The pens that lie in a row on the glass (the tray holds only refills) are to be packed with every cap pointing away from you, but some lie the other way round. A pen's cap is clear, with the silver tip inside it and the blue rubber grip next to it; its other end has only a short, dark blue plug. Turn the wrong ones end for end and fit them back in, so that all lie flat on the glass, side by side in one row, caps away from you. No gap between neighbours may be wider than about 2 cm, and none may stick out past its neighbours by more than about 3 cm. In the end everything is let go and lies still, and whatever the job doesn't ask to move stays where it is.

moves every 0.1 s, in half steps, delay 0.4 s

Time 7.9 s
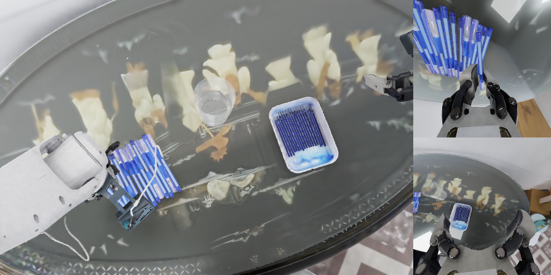C573 R580691345459556572586497551127e594689229 L448752294502600502425503433008e415635244

L500516498
L500502502502500500514
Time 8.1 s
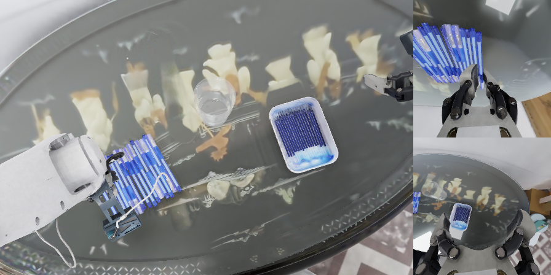C573 R580691345459556572586497551127e594689229 L445753293501600500415500448008e416632247

L500494502502500500505
L500482502500500500512
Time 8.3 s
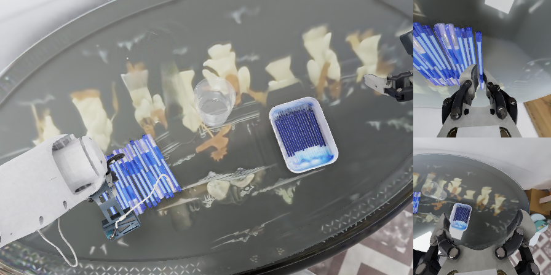C573 R580691345459556572586497551127e594689229 L445756293500600500414500449008e418633247

L501470504500500500507
L501478504500500500506
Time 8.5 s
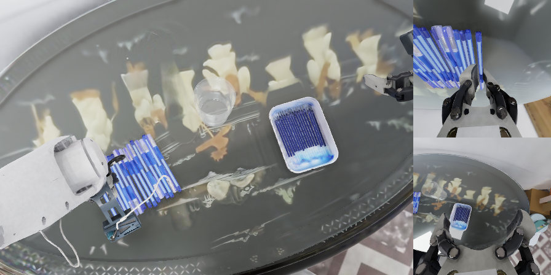C573 R580691345459556572586497551127e594689229 L445757292500600500414500449008e418634247

L501490504
hold
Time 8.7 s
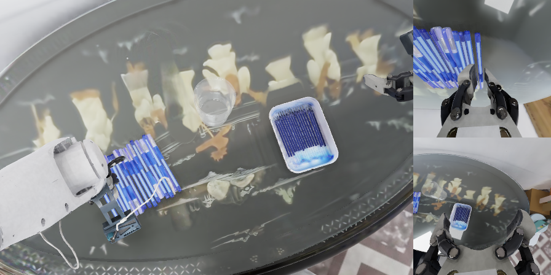C573 R580691345459556572586497551127e594689229 L445757292500600500414500449015e418634247

hold
hold
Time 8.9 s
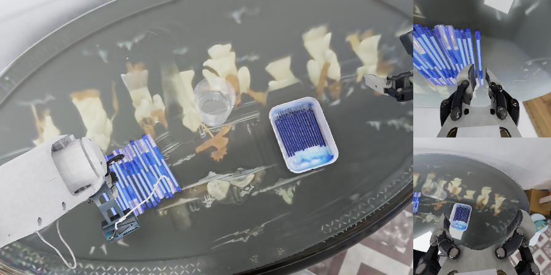C573 R580691345459556572586497551127e594689229 L445754292500600500414499449021e417632247

hold
L524498511500504500488
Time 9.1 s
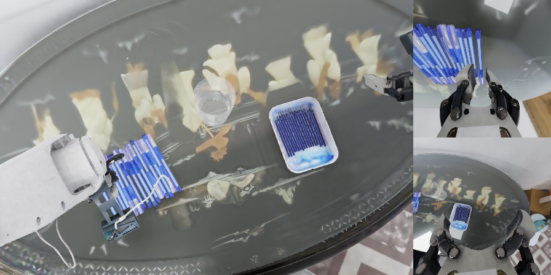C573 R580691345459556572586497551127e594689229 L445754292500600500414500449021e417632247

L546500522500508500488
L554500526502508498491
L544498524502506500500
L524500513
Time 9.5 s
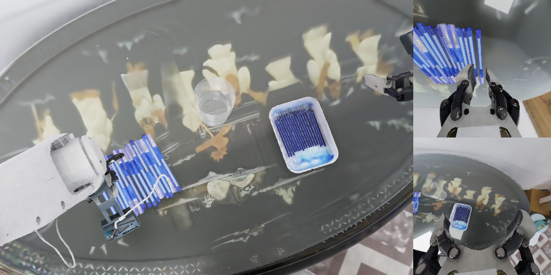C573 R580691345459556572586497551127e594689229 L445753293500600499414499449020e417632248

L511500504
hold
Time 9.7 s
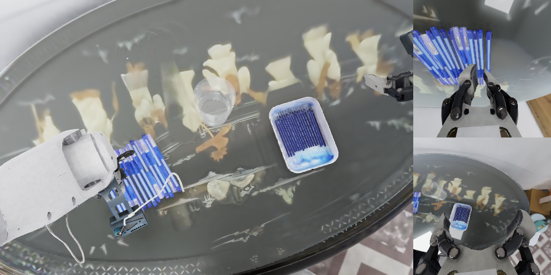C573 R580691345459556572586497551127e594689229 L451753295500600499413500451010e420633250

hold
hold
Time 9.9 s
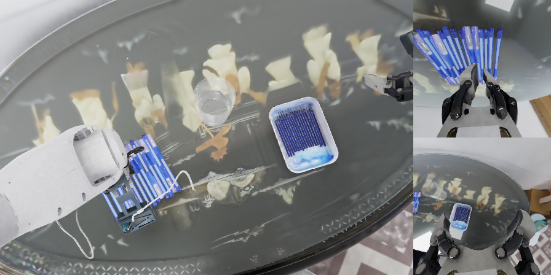C573 R580691345459556572586497551127e594689229 L454753297500600500412500453008e422633251

L498506498
L499510496
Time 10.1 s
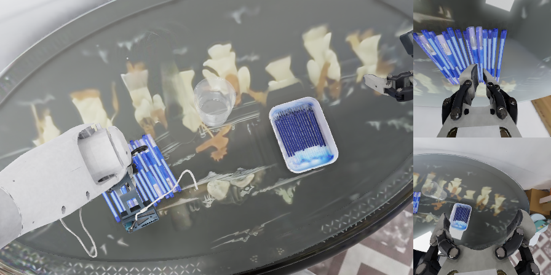C573 R580691345459556572586497551127e594689229 L455753297500600500412500453008e423634252

L501516496
L502518498
L502518500
L500516500
L500510498
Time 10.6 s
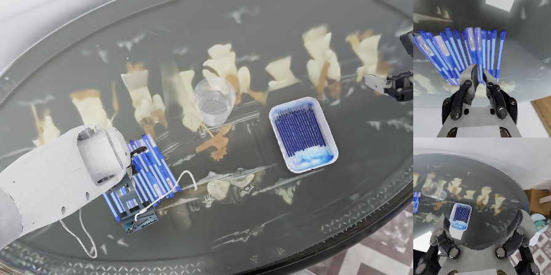C573 R580691345459556572586497551127e594689229 L455754297500600500412500453008e423634252

L498506498
L498504498500500500492
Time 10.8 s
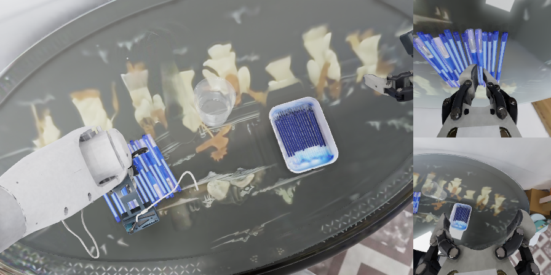C573 R580691345459556572586497551127e594689229 L455756297500600500412500453008e424635252

L499504496500500500492
L501496496500500500493
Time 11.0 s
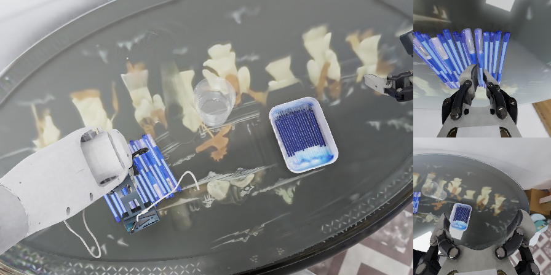C573 R580691345459556572586497551127e594689229 L455757297500600500412500453008e424636252

L501488496498500500493e496482507
L500480500500500500493e496476507
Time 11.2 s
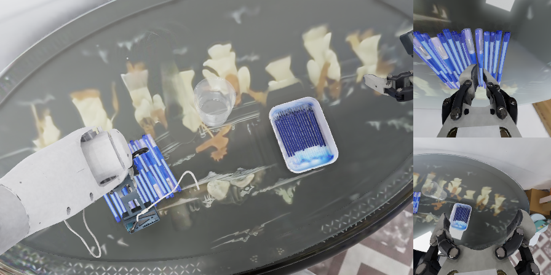C573 R580691345459556572586497551127e594689229 L455757297500600500412500453008e425636252

L496476507
L500478502
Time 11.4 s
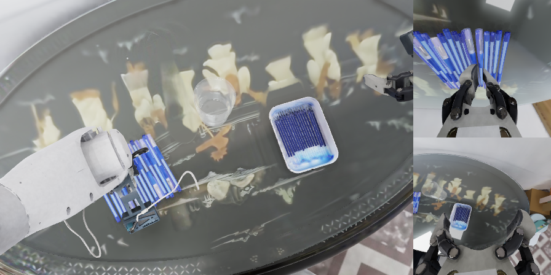C573 R580691345459556572586497551127e594689229 L455757297500600500412500453008e424636252

L500486500
L502494502
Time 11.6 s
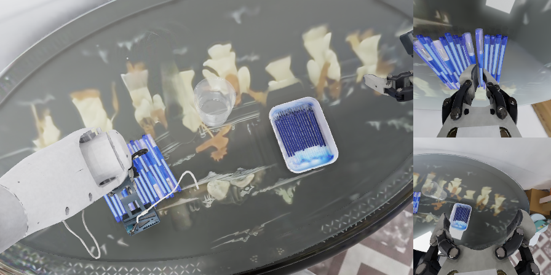C573 R580691345459556572586497551127e594689229 L455756296500600499412500452008e424635252

hold
hold
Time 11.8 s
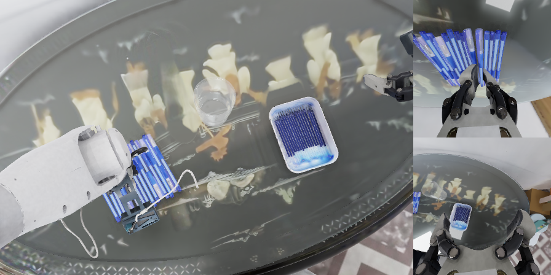C573 R580691345459556572586497551127e594689229 L455754296500600500412500453008e423633253

L500494502500482500493
L500488502500464500493
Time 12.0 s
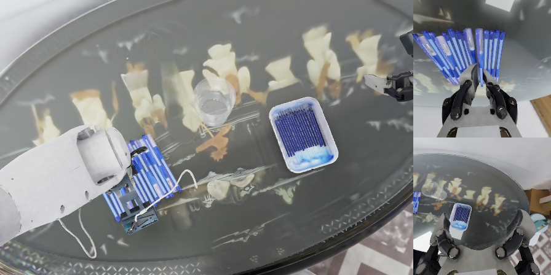C573 R580691345459556572586497551127e594689229 L455753296500600500412500453008e423632252

L502492500500428498493
L506498499500400498493
L509502498501388496493e490566449
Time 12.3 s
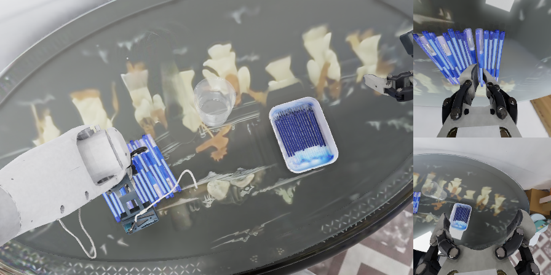C573 R580691345459556572586497551127e594689229 L455753296499600500413499451008e422632252

L509502498501384496493e499554459
L498498502500374500493
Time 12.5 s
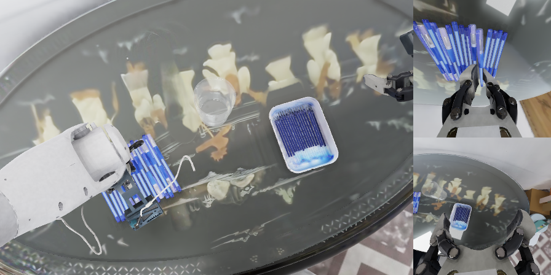C573 R580691345459556572586497551127e594689229 L454751297499600500424499436008e421634250

L497500495496364499493e507548465
L498500491497362497493
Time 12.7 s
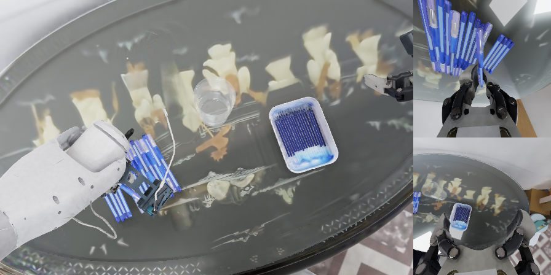C573 R580691345459556572586497551127e594689229 L455751297499600500451500413008e420640245

L502502492498374498493
L503500497498382498493
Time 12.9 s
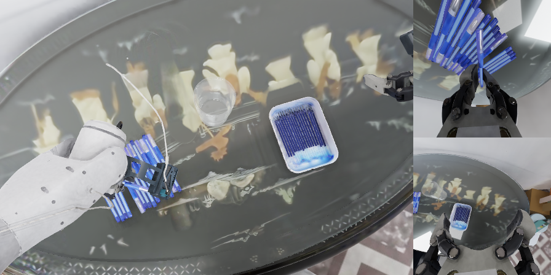C573 R580691345459556572586497551127e594689229 L456751299500600501485501401007e420645242

L506500499498384498493
L504500501500384498493
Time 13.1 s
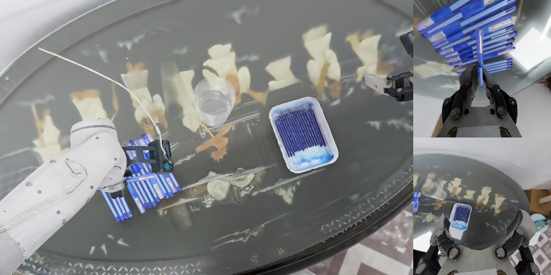C573 R580691345459556572586497551127e594689229 L455751300500600501533501406007e420649239

L504502499500386498493
L502500498500394498493
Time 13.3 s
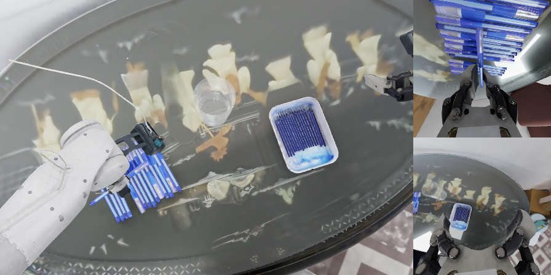C573 R580691345459556572586497551127e594689229 L455751300500600500571501430007e421652236

L504500499500402498493
L504508501500432498493
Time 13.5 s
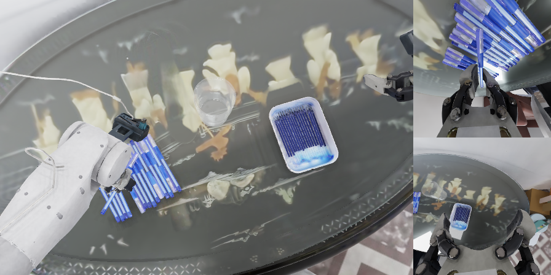C573 R580691345459556572586497551127e594689229 L454751300500600500594500466007e423655234

L506514499500458498493
L502524500500480500493e526522491
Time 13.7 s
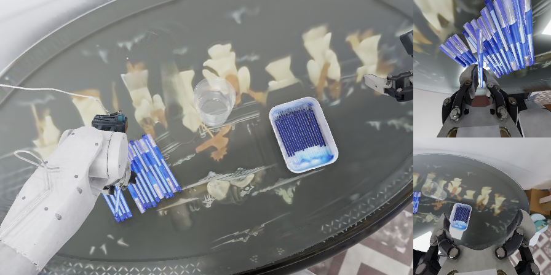C573 R580691345459556572586497551127e594689229 L453751300499600500600501506007e424658232

L502530498e528520496
L505526497
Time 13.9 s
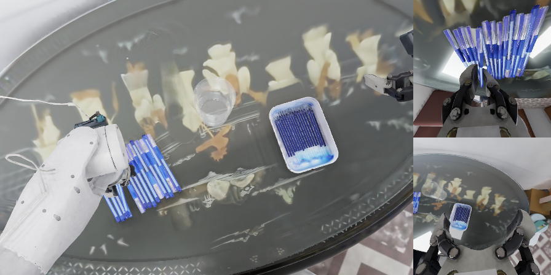C573 R580691345459556572586497551127e594689229 L453751300499600500593500537007e426661230

L500516498
L500502502500500500514
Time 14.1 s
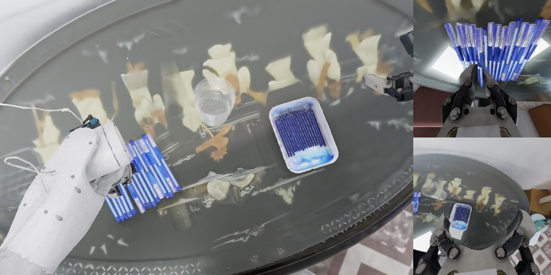C573 R580691345459556572586497551127e594689229 L453753300499600501588500548007e428663229

L500496500500500500505
L500482500500500500513
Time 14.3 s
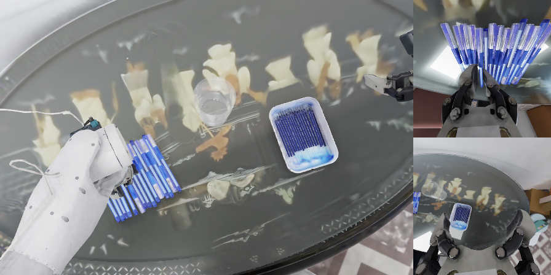C573 R580691345459556572586497551127e594689229 L453756300500600500587500549007e430664228

L498472500500500500507
L500480502500500500506
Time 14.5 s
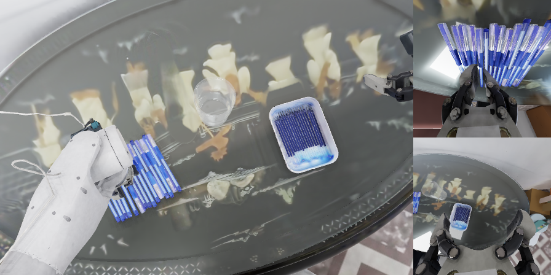C573 R580691345459556572586497551127e594689229 L453757300500600500587500549008e431665229

L499492504
hold
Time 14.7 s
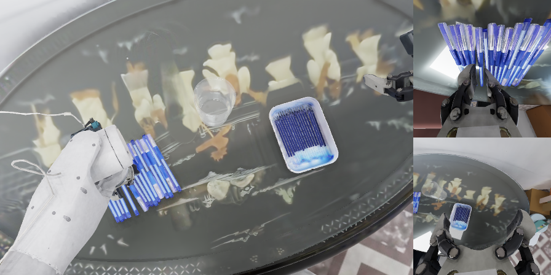C573 R580691345459556572586497551127e594689229 L453756300500600500587500549015e431665228

hold
hold
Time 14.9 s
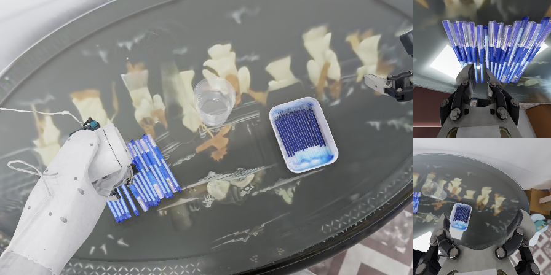C573 R580691345459556572586497551127e594689229 L453754300500600500587500549021e430664228

L507500506500496500488
L514500511500490500488
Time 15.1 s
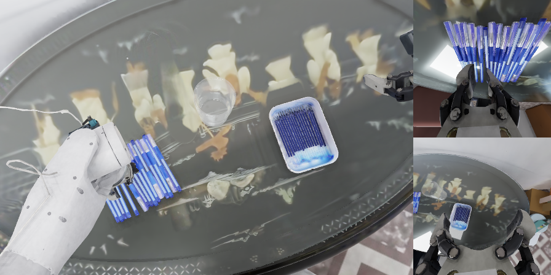C573 R580691345459556572586497551127e594689229 L453753300500600500587500549021e429664228

L517498514500490500492
L515498515502490500500
L508498510
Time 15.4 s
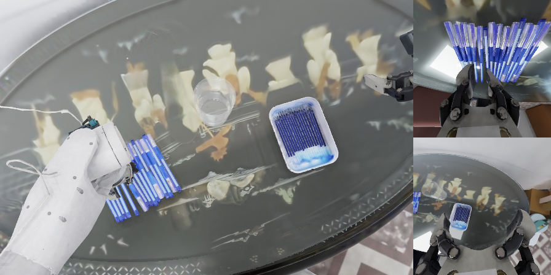C573 R580691345459556572586497551127e594689229 L453753300500600500587500550019e430664228

L501500504
hold
